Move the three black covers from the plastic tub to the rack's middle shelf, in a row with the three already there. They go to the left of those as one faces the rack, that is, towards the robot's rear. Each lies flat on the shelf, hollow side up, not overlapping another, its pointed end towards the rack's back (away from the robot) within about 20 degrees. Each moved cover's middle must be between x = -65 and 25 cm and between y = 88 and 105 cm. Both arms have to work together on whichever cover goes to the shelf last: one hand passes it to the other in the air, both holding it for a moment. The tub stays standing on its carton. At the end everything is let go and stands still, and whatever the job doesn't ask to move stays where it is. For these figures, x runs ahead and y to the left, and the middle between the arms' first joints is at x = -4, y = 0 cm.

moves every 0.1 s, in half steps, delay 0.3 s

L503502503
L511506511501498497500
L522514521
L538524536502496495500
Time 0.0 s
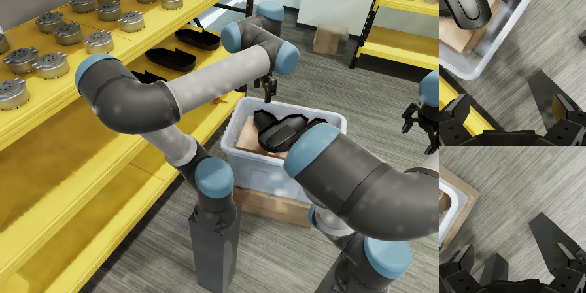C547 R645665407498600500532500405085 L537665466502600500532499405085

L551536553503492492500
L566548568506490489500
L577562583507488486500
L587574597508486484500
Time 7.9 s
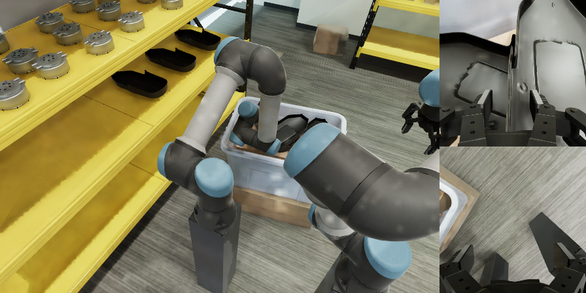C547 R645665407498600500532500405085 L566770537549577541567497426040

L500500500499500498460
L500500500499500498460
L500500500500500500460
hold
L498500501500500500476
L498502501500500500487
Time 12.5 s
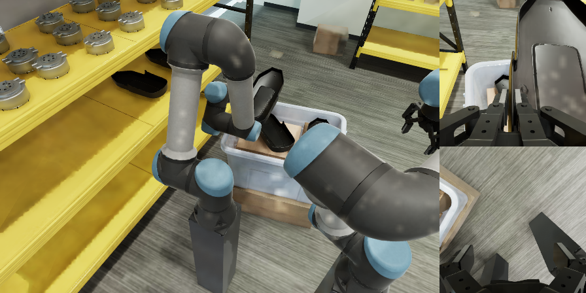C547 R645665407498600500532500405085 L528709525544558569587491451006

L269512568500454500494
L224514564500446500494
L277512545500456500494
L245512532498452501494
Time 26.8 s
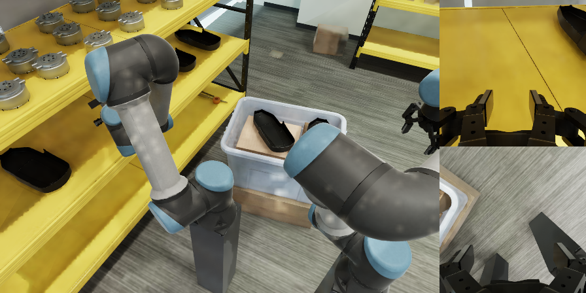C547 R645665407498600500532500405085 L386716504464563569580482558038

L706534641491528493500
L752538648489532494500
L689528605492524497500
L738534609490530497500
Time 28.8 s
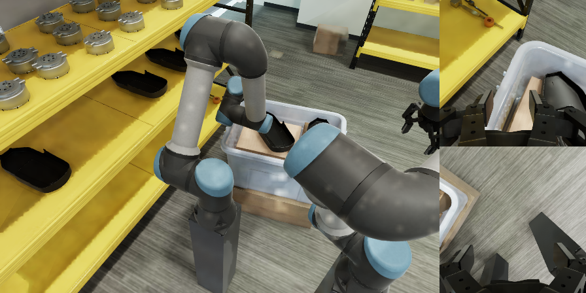C547 R645665407498600500532500405085 L528734545508576564599486505038

L719520401500528506500
L727520384500530506500
L679516404500524504500
L672514398501524504500
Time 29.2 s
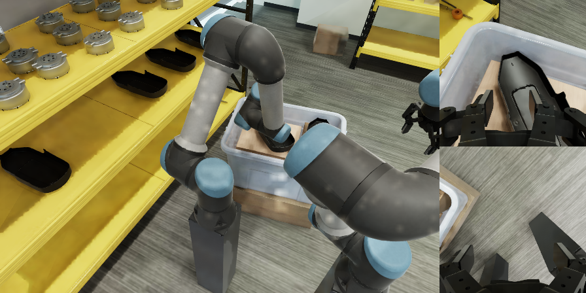C547 R645665407498600500532500405085 L555736537513577563599488493038

L658514395501522504500
L654512390502522506500
L643512390502522506500
L624510400503520503500
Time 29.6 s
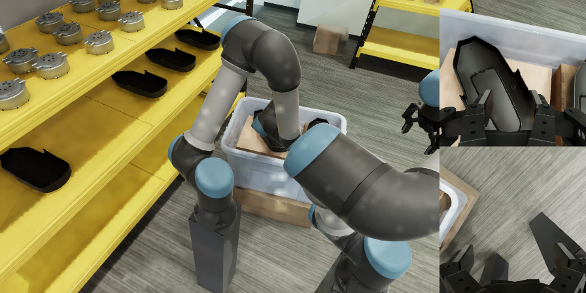C547 R645665407498600500532500405085 L580738523519577561598490482038

L597508415503516503500
L570506437503512501500
L544506459501508502500
L523504478
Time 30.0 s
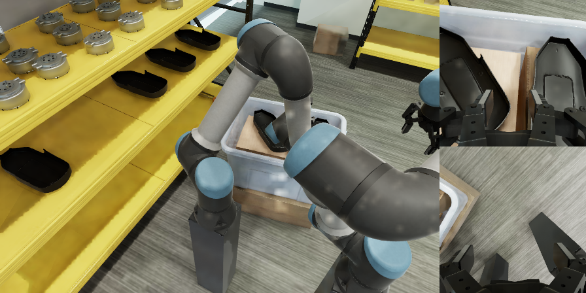C547 R645665407498600500532500405085 L595739512523577560596492474038

L511504489
L504502494
L503502497
hold
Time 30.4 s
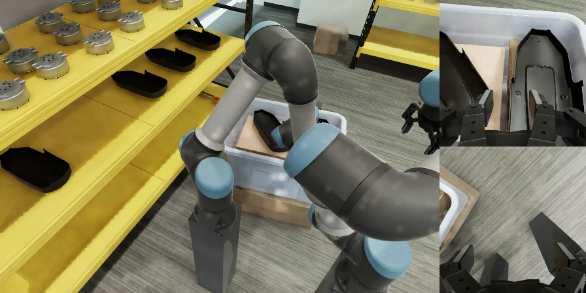C547 R645665407498600500532500405085 L600740507524576560595493471038

hold
hold
hold
hold
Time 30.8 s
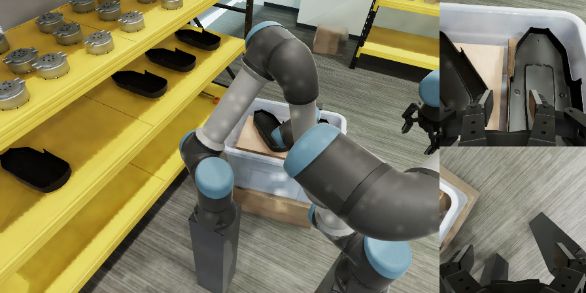C547 R645665407498600500532500405085 L600740506524577560595493471038

L501512504
L503524507
L504534509
L504540511
L503542514
L503544514
L504546516
L503546514
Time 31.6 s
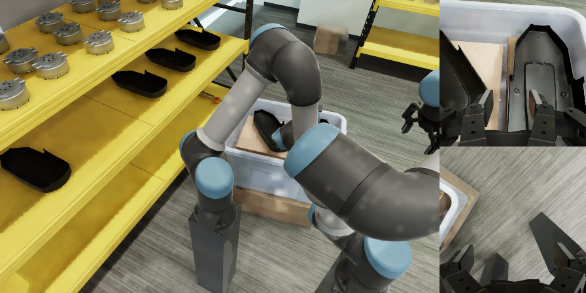C547 R645665407498600500532500405085 L601744507524577560595493471038

L504546516
L503546514
L504546516
L503546514501502497500
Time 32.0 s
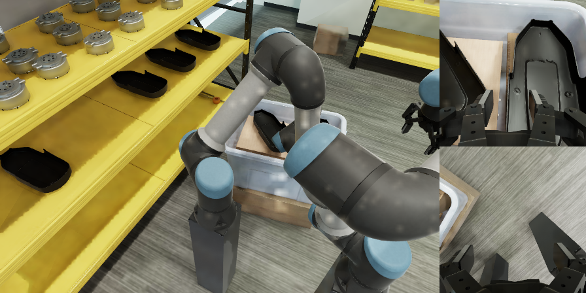C547 R645665407498600500532500405085 L602750509524577560595493471038

L503546514
L503546514
L503546514
L503546514
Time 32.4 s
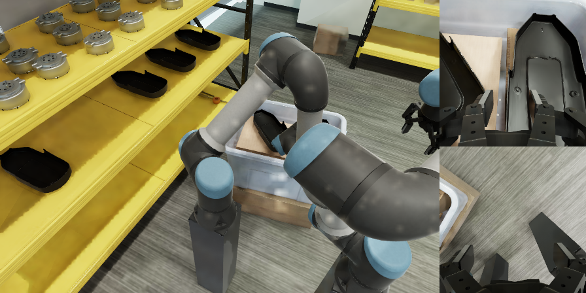C547 R645665407498600500532500405085 L602755510525576560595493470038

L503536512
L503534512
L503530512
L502530510
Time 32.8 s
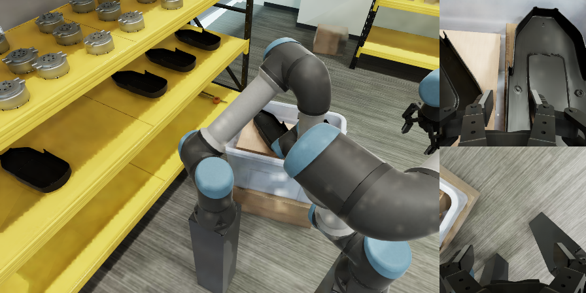C547 R645665407498600500532500405085 L603761511525576560595492470038

L502530510
L502528510
L502526510
L501522508
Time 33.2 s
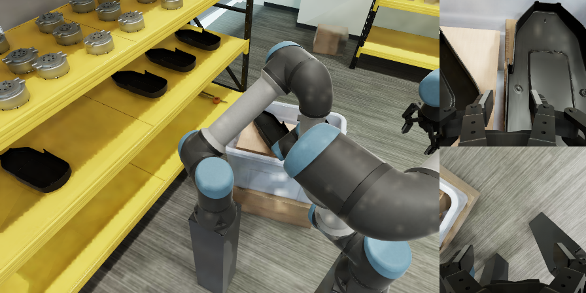C547 R645665407498600500532500405085 L604765512525576560595492470038

L501520508
L499518507
L499516507
L499516507
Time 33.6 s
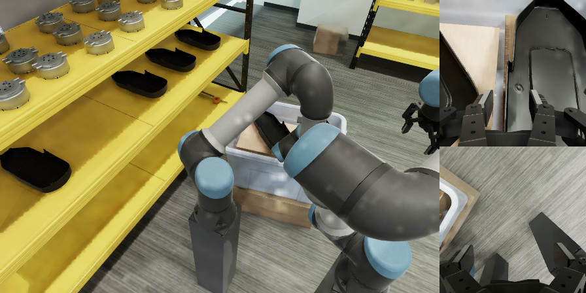C547 R645665407498600500532500405085 L604768513525576560595492470038

L500514506
L500514506
L500512504
L498510505
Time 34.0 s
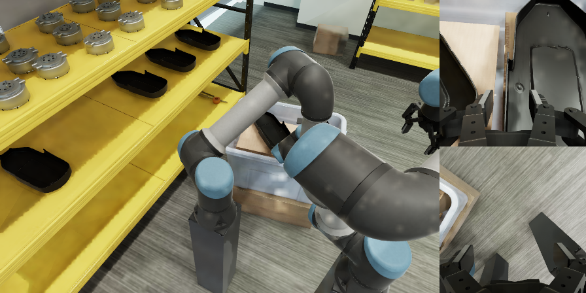C547 R645665407498600500532500405085 L604770514525576560595492470038

L498510505
L498508505
L498508505
L500508504
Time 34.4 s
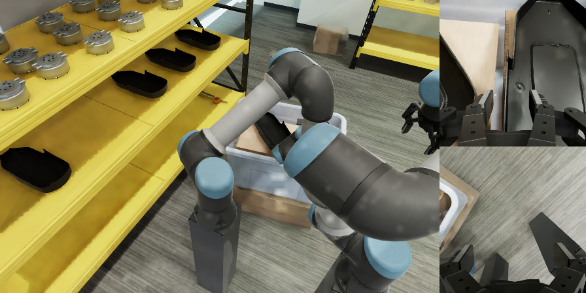C547 R645665407498600500532500405085 L604771514525576560595492470038

L500508504
L500508504
L498508505
L498508505
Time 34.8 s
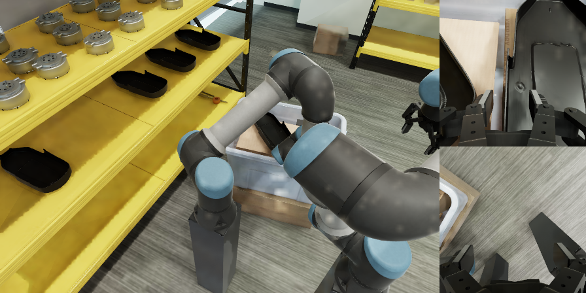C547 R645665407498600500532500405085 L605772514525576560595492470038

L498508505500502500500
L498508505
L500506504
L499504503
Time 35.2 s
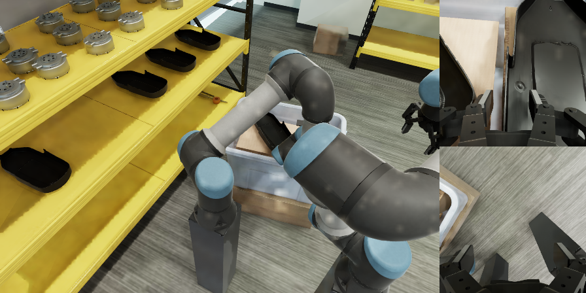C547 R645665407498600500532500405085 L605773515525576560595492470038

hold
hold
hold
hold
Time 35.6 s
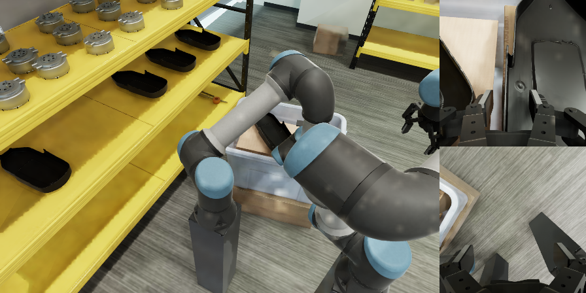C547 R645665407498600500532500405085 L605774515526576559595492469038

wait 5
L500500500500500500462
L500500500500500500462
L500500500500500500462
hold
L500500500500500500478
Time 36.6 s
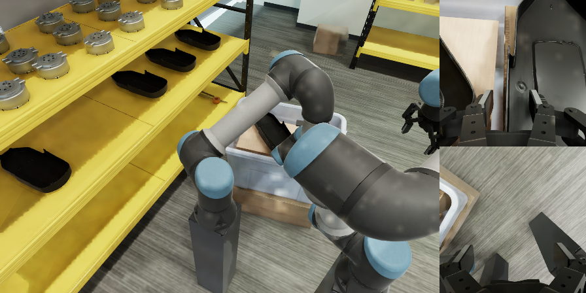C547 R645665407498600500532500405085 L605774515526576559595492469038

L500500500500500500488
L500500500498500501490
L500500500498500501491
L500500500498500501491
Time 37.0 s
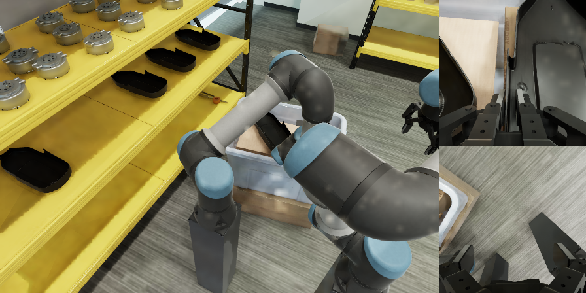C547 R645665407498600500532500405085 L605774515526576560595492469010

hold
hold
hold
hold
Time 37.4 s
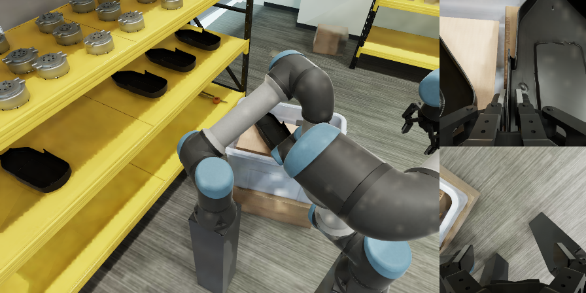C547 R645665407498600500532500405085 L604774515526576559595492469008

L502482499
L502464499
L499420498
L496382500
L475356502504502499494
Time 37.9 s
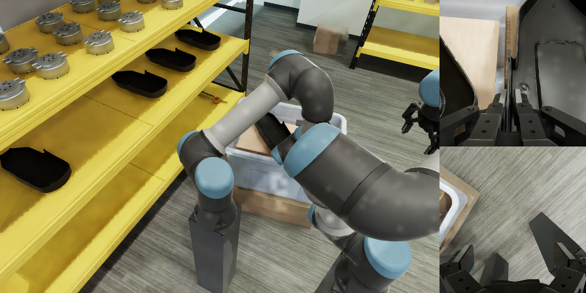C547 R645665407498600500532500405085 L604773515526576559595492469006

L452344504506504498494
L421348506507506497494
L398358509509506496494
L379366510511508496494
